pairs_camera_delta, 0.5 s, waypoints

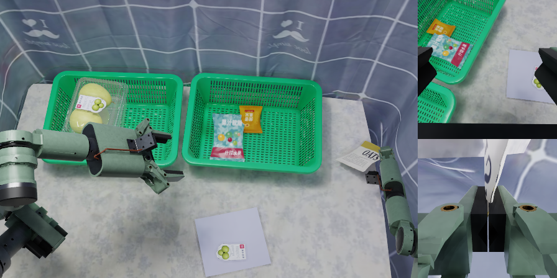R 444 37 1216, 20 -48 85, -31 -86 -41, 1. L -70 37 972, 68 10 73, 31 86 -41, 74. Camera 1180, 0 -42 -91

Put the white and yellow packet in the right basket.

R: position x=-78 y=-98 z=-106 rotation rx=-14.0 ry=-4.3 rz=-1.0 grip=-1 | L: position x=+2 y=+0 z=+1 rotation rx=+0.0 ry=+0.1 rz=-0.1 grip=+1
